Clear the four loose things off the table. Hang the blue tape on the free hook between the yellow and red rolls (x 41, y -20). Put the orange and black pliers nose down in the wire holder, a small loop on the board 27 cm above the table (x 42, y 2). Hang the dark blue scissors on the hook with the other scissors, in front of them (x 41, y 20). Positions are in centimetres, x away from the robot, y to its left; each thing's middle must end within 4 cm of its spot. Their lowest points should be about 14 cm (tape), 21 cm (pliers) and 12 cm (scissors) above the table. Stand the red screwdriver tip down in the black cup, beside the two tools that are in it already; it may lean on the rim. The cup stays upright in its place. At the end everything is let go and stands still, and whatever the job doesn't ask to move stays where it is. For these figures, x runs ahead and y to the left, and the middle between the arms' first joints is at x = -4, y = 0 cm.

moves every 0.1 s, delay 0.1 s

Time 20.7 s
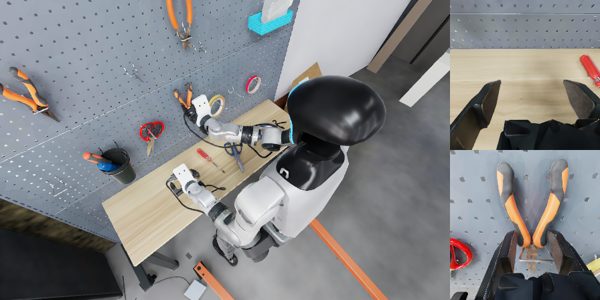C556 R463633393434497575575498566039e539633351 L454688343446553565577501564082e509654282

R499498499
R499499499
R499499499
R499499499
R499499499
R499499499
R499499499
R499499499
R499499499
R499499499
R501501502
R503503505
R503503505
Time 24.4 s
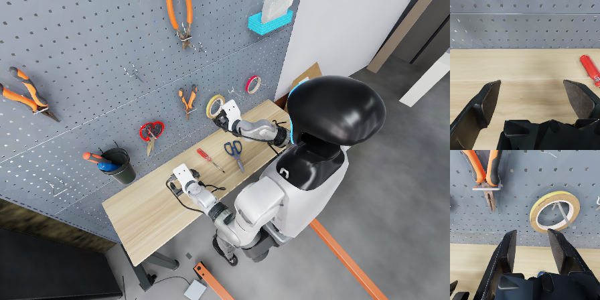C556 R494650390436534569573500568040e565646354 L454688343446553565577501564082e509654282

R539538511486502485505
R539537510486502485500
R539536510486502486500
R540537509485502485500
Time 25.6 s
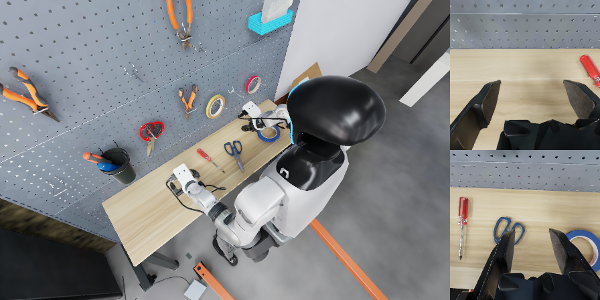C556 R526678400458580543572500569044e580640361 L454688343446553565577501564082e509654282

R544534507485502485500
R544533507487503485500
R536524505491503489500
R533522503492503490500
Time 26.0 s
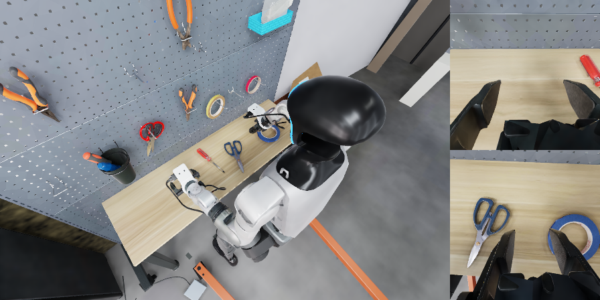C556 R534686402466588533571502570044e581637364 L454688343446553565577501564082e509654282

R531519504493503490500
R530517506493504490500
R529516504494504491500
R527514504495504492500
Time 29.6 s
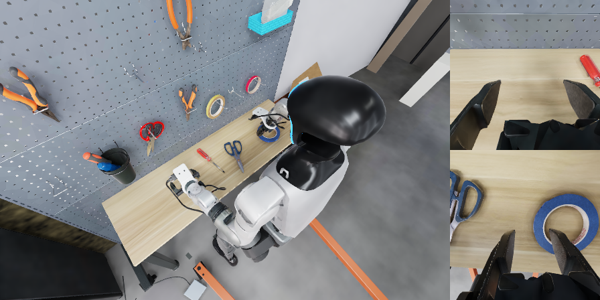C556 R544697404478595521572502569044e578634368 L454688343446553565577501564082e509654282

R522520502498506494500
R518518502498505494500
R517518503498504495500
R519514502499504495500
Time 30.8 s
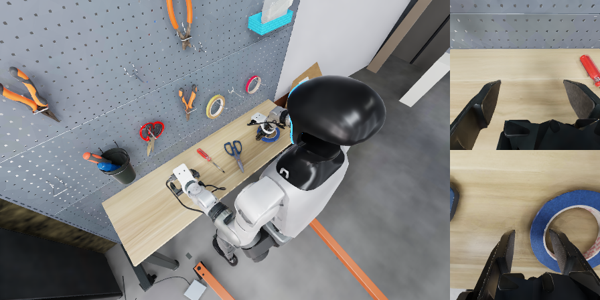C556 R544706406479596521573501569044e570635368 L454688343446553565577501564082e509654282

R519506499499505495460
R518505499499504495469
R518505499498504496478
R519505498498505495478
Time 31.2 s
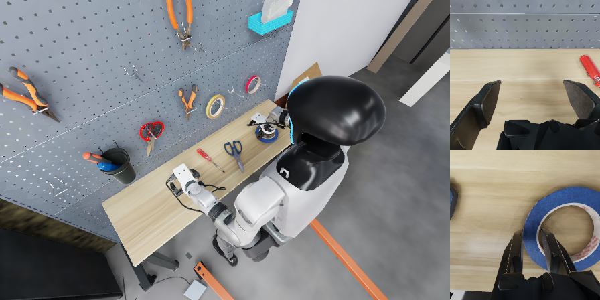C556 R544706406479595521573501569022e569635368 L454688343446553565577501564082e509654282

R519505499498505495478
R518505498498505495490
R520505498498505495490
R518505498498504495490
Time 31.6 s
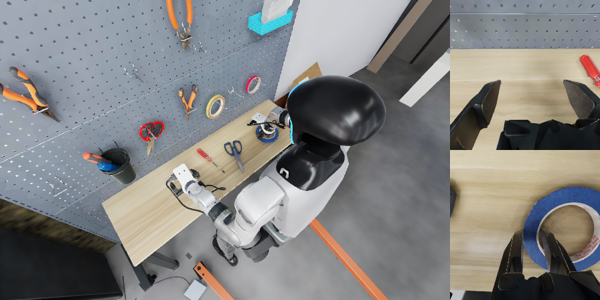C556 R544706406479596521573501569022e569635368 L454688343446553565577501564082e509654282

R518505498498504496490
R520506498498505495490
R518505499499505495490
R519505499499505495490
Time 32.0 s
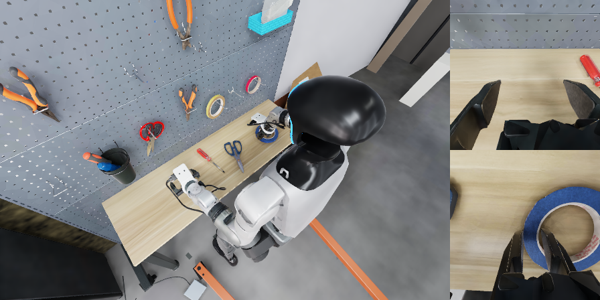C556 R544706406479596520573501569022e569635368 L454688343446553565577501564082e509654282

R519505498498505495490
R518505497498505496490
R519506497498505495490
R518505498498505496490
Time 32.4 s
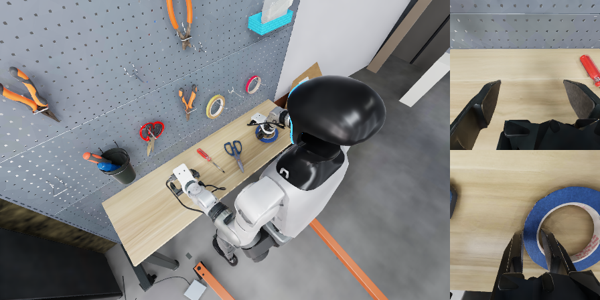C556 R543706406479595521572501569022e569635368 L454688343446553565577501564082e509654282

R520505498498505495490
R519505498498505495490
R519492496499505497490
R519480494500506498490
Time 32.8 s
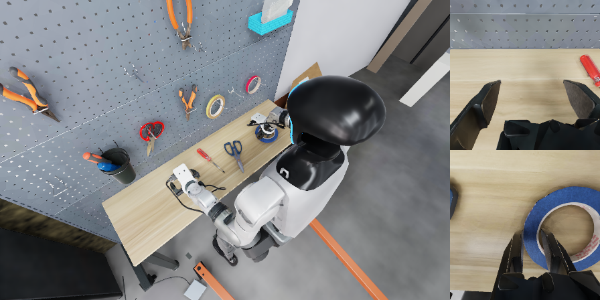C556 R546704406480595523573499568022e574635367 L454688343446553565577501564082e509654282

R507472491503505506490
R493471493507504511490
R492471495510505514490
R492470499511506515490
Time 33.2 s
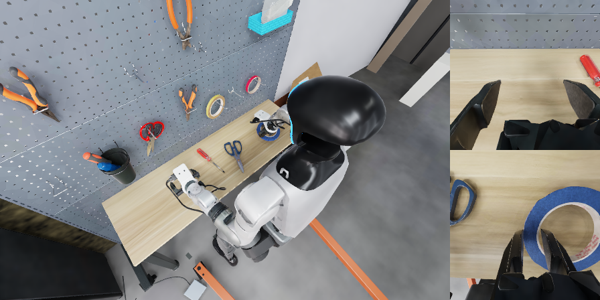C556 R541695403466589531573504568022e584637363 L454688343446553565577501564082e509654282

R494469500512506516490
R494469501513506516490
R497470500513506515490
R497470500513506515490
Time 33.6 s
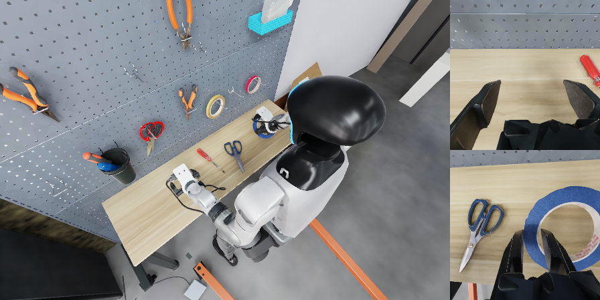C556 R536685402451575544574508567022e591640357 L454688343446553565577501564082e509654282

R497472499512505515490
R498474499513505515490
R500475501513506514490
R500476500513506514490
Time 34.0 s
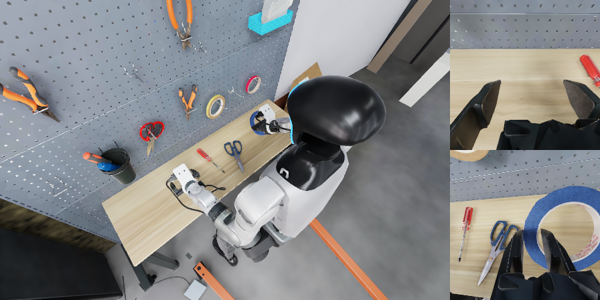C556 R530673400436552557572516567022e595642349 L454688343446553565577501564082e509654282

R500477501513506514490
R500479501513506514490
R499480501513505513490
R498481502512505513490
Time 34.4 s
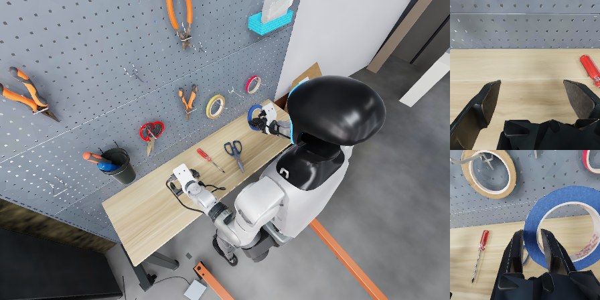C556 R525662399429526565570521568022e594646344 L454688343446553565577501564082e509654282

R497483503512505513490
R497487504511506513490
R495488505511506512490
R493487507511505512490
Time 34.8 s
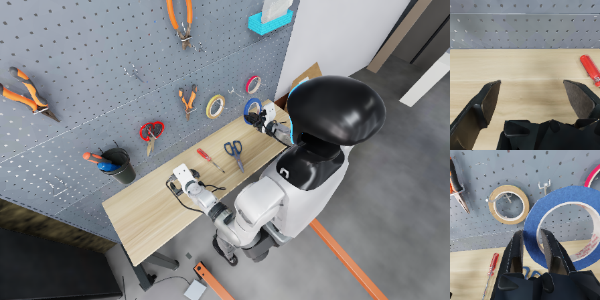C556 R520653400428502569568524569022e589648341 L454688343446553565577501564082e509654282

R493491509510505510490
R494495510508505509490
R498502508504505505490
R501506507502504502490
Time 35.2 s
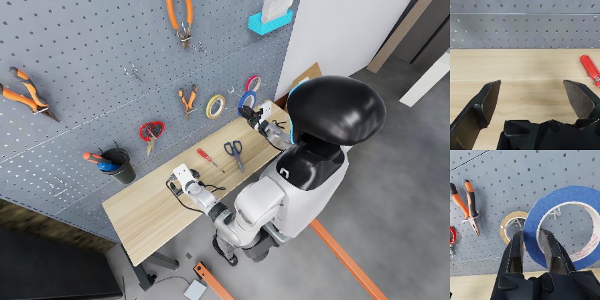C556 R515646402431481570565526572022e582651341 L454688343446553565577501564082e509654282

R505510506499504499490
R506513505498503497490
R508514504497503497490
R508513504496503497490
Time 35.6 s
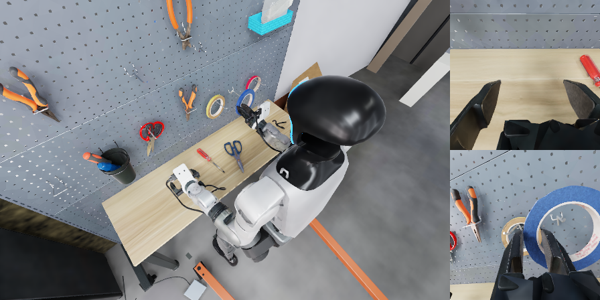C556 R514645402431477569565525572022e580651341 L454688343446553565577501564082e509654282

R508513504496503497490
R508513504496503496490
R508513504496503496490
R508513504496503496490
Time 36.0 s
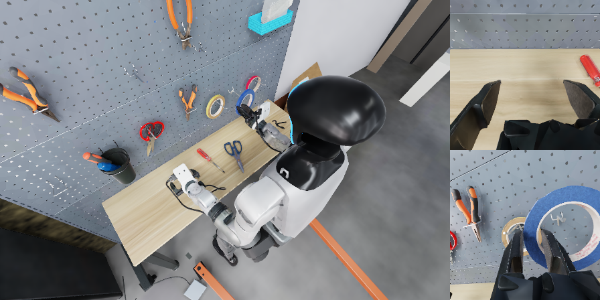C556 R514645402432477569564525572022e580651341 L454688343446553565577501564082e509654282

R508514505496503496490
R508514505496503496490
R507511504496503497490
R506511503496503497490
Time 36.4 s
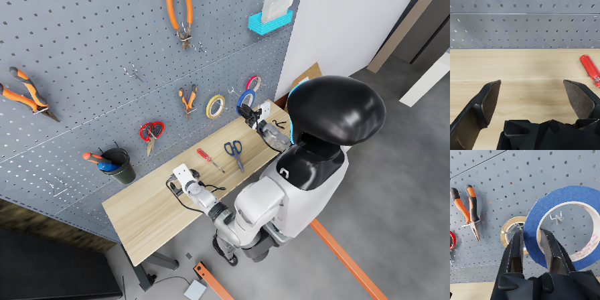C556 R514646402432478570565525572022e580651341 L454688343446553565577501564082e509654282

R506510503497503498490
R506509503497502498490
R506510503497502498490
R506510503497502498490
R506510503497502498490
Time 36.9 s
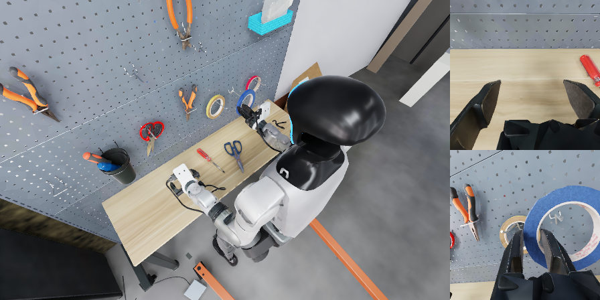C556 R514646402432479570565525571022e580651341 L454688343446553565577501564082e509654282

R506510503497502498490
R506509503497502498490
R506509503497502498490
R506509503497502498490
R506509503497502498490
R506509503497502498490
R498510512498502498490
R488509522498502498490
R483511526
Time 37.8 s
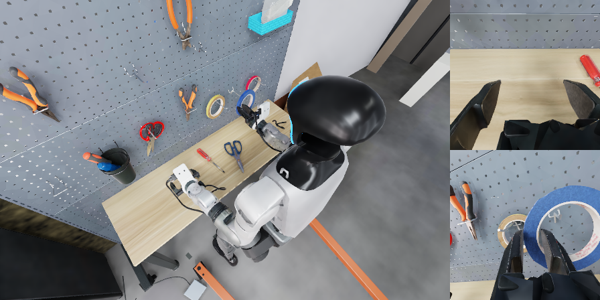C556 R511647407432480570566524571022e577650344 L454688343446553565577501564082e509654282

R487513523
R491514519
R494512516
R494510513
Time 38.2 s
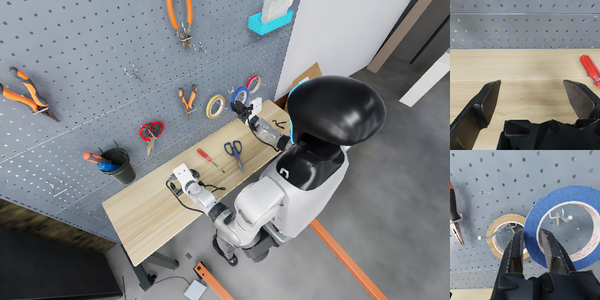C556 R507650413432481571567524571022e569649349 L454688343446553565577501564082e509654282

R495508511
R496507509
R497506508
R498504505
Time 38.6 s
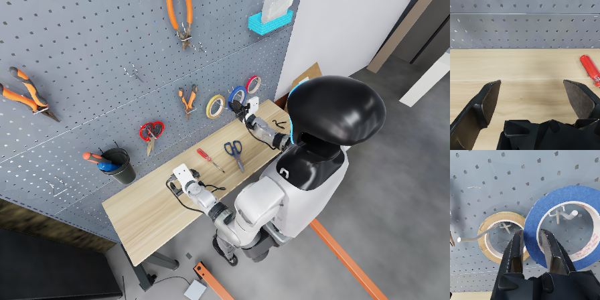C556 R505652416432482571567524570022e566648351 L454688343446553565577501564082e509654282

R499505503
R499507502
R498507503
R500505503
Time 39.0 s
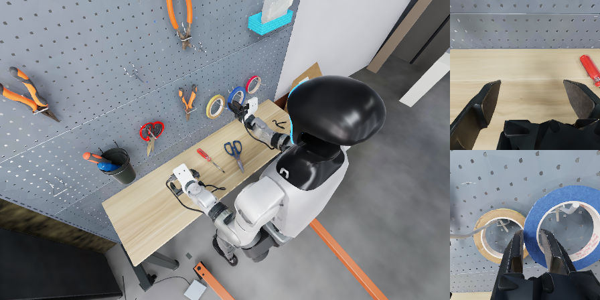C556 R505654416432481571567524571021e564647352 L454688343446553565577501564082e509654282

R501504502
R501503501
R501503501
R501503501
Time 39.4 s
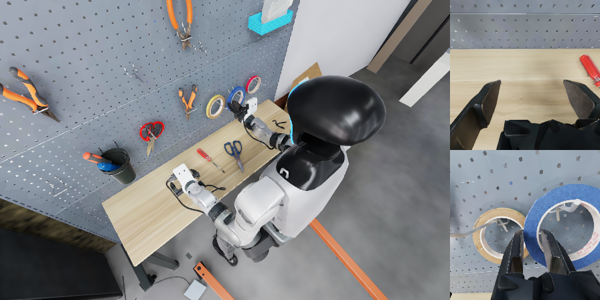C556 R505654416432481571567524570021e563647352 L454688343446553565577501564082e509654282

R501503501
R501503501
R501503501
R501503501
R501503501
R500502500
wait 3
R499501500500500500522
R500501500500500500522
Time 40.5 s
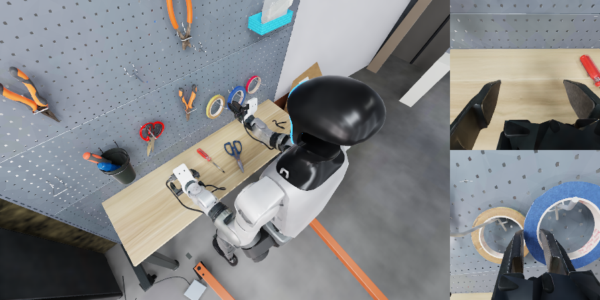C556 R505655417433482572567525569031e563647352 L454688343446553565577501564082e509654282

R500500500500500500518
R499497500
R499497500
R499498500
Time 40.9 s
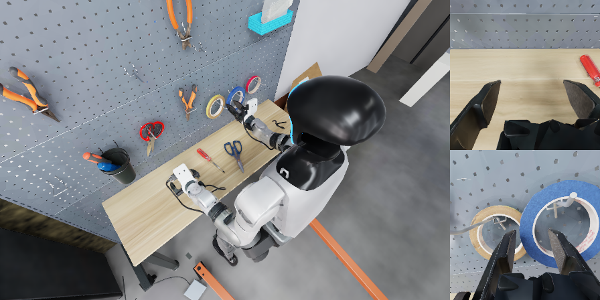C556 R505655417433482572568525569042e563647352 L454688343446553565577501564082e509654282

R499498500
R507500491 L500500500500500500460
R516503483 L500500500500500500460
R523500477502498499500 L500500500500500500471
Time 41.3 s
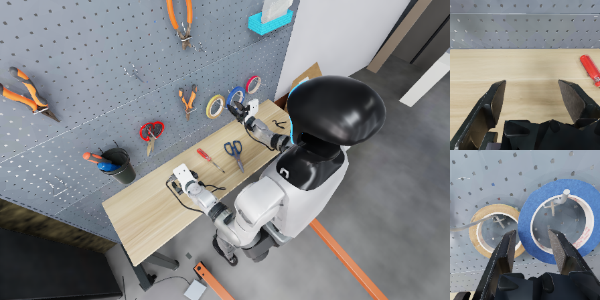C556 R509657414434483573569526568042e567648350 L454688343446553565577501564048e509654282

R527497477503497497500 L500500500500500500490
R520493481503497497500
R522489487503497493500
R528488493503497489500
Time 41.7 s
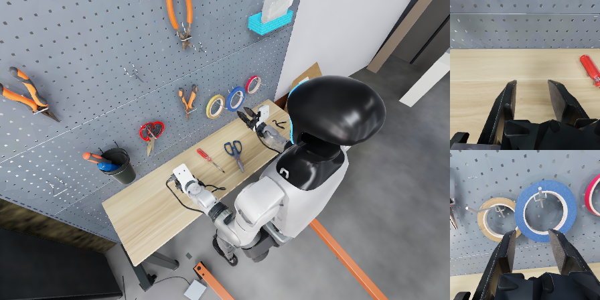C556 R518657408432486572568522569042e580650344 L454688343446553565577501564039e509654282

R531488495504496487500
R520490497502497492500
R518492499501499494500
R519494500501500494500
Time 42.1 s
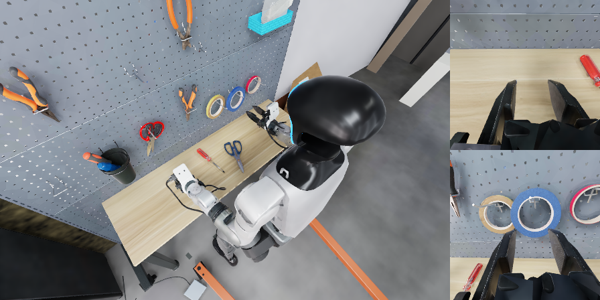C556 R528654406427494569568510573042e592647343 L454688343446553565577501564039e509654282

R521494500502500493500
R517494501501500495500
R515495501501500496500
R514496502501500496500
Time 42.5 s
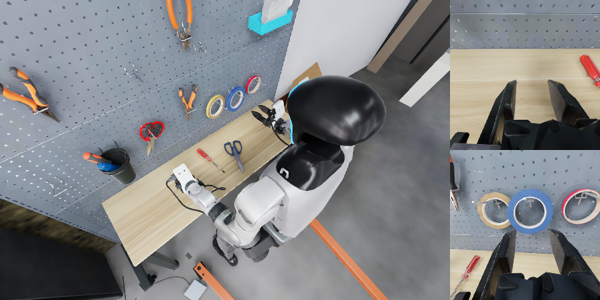C556 R533653406427498568568505573042e597644342 L454688343446553565577501564039e509654282

R512496501501500496500
R512496502501500496500
R512497501501500497500
R512497502501501497500
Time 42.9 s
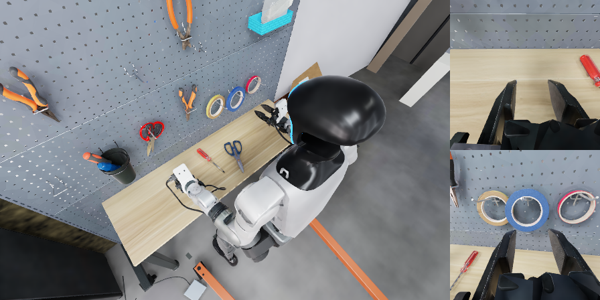C556 R535653405426500567567502574042e599643342 L454688343446553565577501564039e509654282

R509497502
R506497502
R505498503
R505499503
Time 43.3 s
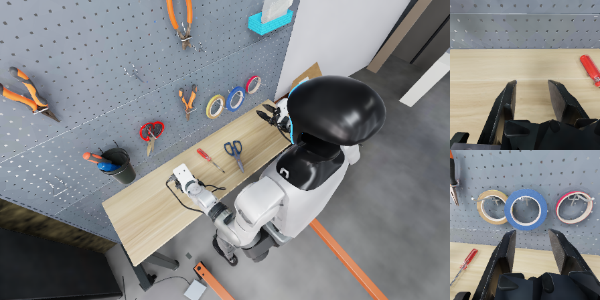C556 R536652405426501567567501574042e600642342 L454688343446553565577501564039e509654282

R505499503
R505499502
R505499503
R505499503
R505499503
R505499503
R505499503
R504500502
R503500501
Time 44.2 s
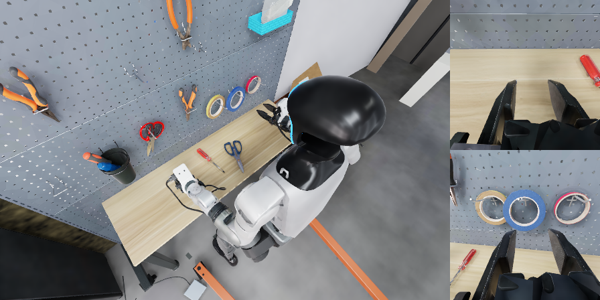C556 R537652406426501568568501574042e601642342 L454688343446553565577501564039e509654282

hold
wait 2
L502500503e500500501
L507502511502500497500e499500504
L515503523503501493500e497500510
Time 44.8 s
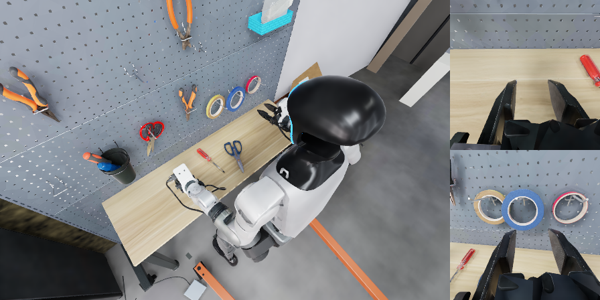C556 R537652406427501568568500573042e601642342 L454688344445553565577501564039e509654283

L526505536505502488500e495500515
L537507544504503485500e494499519
L548509548502505482500e494498523
L558511549498508481500e494497526
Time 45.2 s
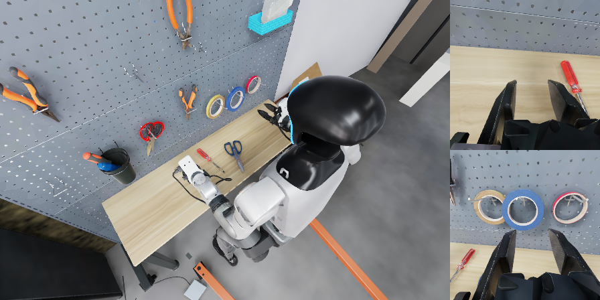C556 R537652406427501568568500573042e601642342 L467689360457558569577484561039e507653290

L566511546494510481500e494495528
L573512540490512482500e494494529
L576512531486514485500e495492529
L576513520482515488500e496490529
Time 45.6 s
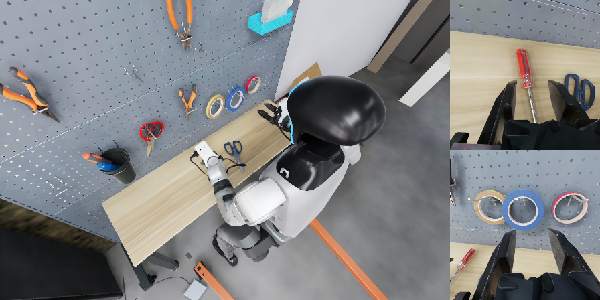C556 R537652406427501568568500573042e601642342 L490692374478572566581476553039e504651300

L570512509480516493500e496489528
L561512498479516497500e497488526
L551511491478516501500e498488524
L540508486479515504500e499488522
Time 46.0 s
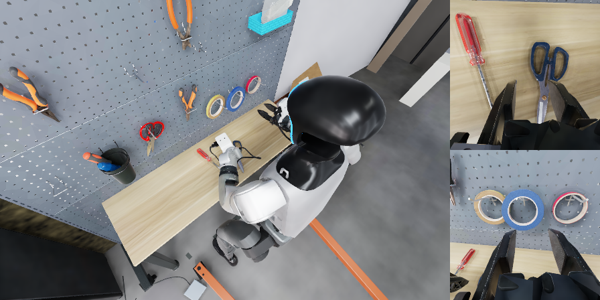C556 R537652406427501568568500573042e601642342 L509695374490586549590486542039e503647309

L529507484481513506500e500489519
L521506484484511506500e501491514
L513503488488508505500e501493511
L507501492493505504500e500495507
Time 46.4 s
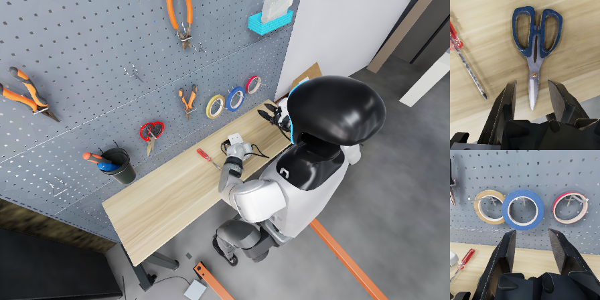C556 R537652406427501568568500573042e601642342 L515696370489593535594499533039e503645313

L504500496497503501500e500497504
L502499500
L500497503
L501497503
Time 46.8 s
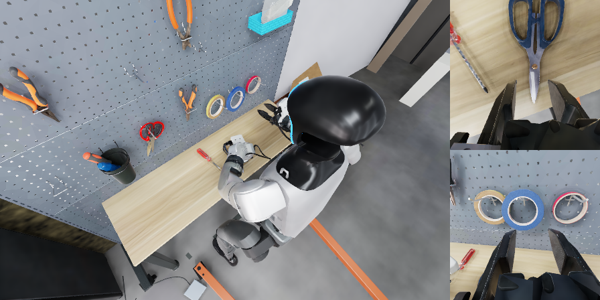C556 R537652406427501568568500573042e601642342 L515697368488594533595501531039e503644314

L501497503
L501497503
L501497503
L501498503
L500498502
L500498502
L500498502
L501498502
L501498502
L501498502
L501498502
L500498502
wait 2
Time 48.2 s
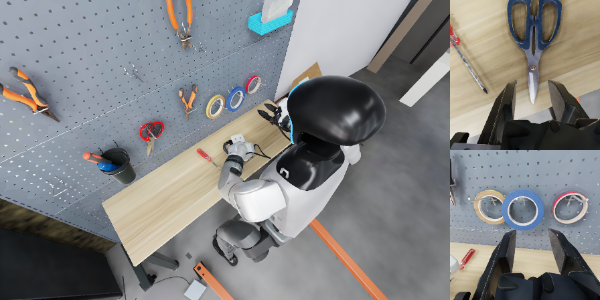C556 R537652406427501568568500573042e601642342 L516696369489594533595500530039e504644316

hold
L501508503
L501515506500501501500
L499522507
L499523507
L498520506
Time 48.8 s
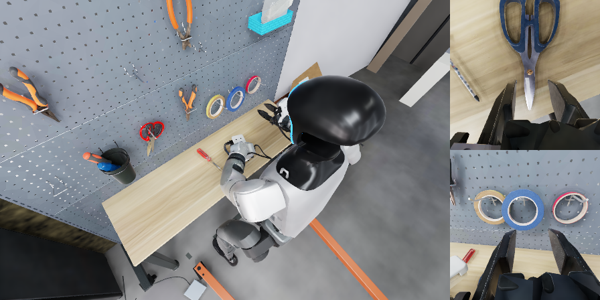C556 R537652406427501568568500573042e601642342 L517702371490594534596499529039e506642318

L494517504
L494513502
L496510501
L496507500
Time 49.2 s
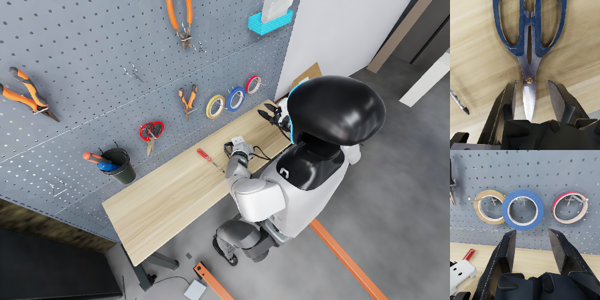C556 R537652406427501568568500573042e601642342 L517706373490594533595500530039e509640321

L497505500
L497503500500501501462
L497503499499501501462
L498502498499501501477
